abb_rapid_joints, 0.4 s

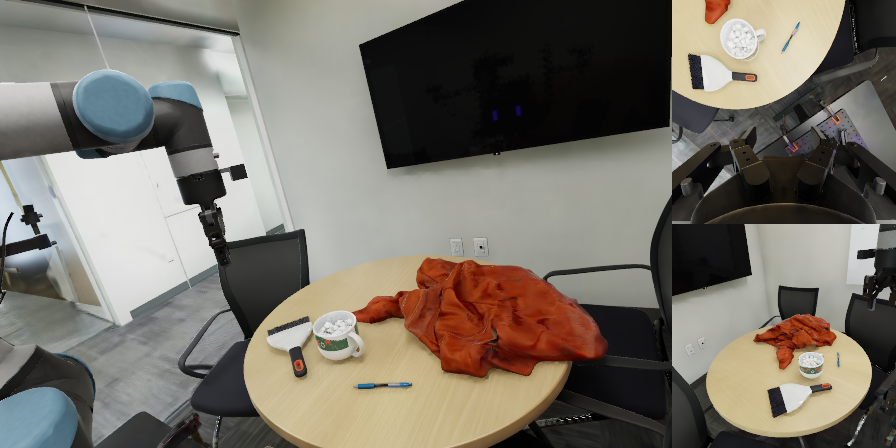R joints -202 -114 117 -92 -91 16, 337 8 398, -3 0 -100, -61 -79 2, 71. Camera -19 -514 561, 79 56 -25, 52 -82 -23
MoveAbsJ [-201.7,-114.3,117.3,-91.5,-90.5,15.8], vmax, fine, tool0;
g_MoveTo 70.8;

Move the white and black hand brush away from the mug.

MoveAbsJ [-188.5,-94.6,117.8,-107.6,-96.0,-4.6], vmax, fine, tool0;
g_MoveTo 48.0;
